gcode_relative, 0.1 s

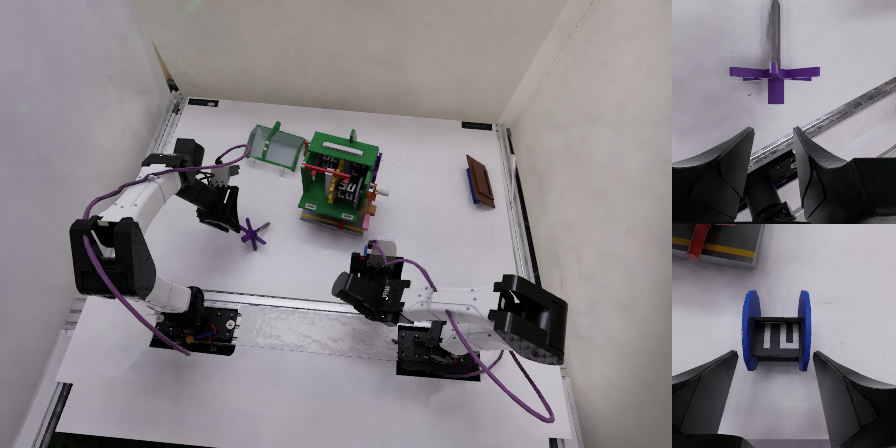R 178 -129 54, 86 1 -51, 1 -100 -1, 73. L 232 248 106, 12 -46 -88, -19 -88 43, 40. Camera -161 -50 922, 47 3 -88, 10 -99 2

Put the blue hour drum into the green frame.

T1 G91 G1 X0.0 Y0.0 Z0.0 A0.0 B0.0 C0.0 S33.3
T2 G91 G1 X0.0 Y0.0 Z0.0 A0.0 B0.0 C0.0 S40.2
